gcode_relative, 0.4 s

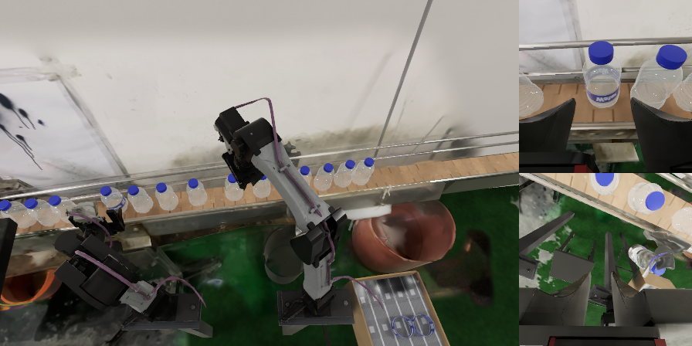R 287 -26 252, 26 14 -95, 48 -88 0, 27. L 281 433 95, 98 12 -14, 12 -99 -1, 73. Camera -125 -43 954, 54 -2 -84, -3 -100 1

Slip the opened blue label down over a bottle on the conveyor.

M2
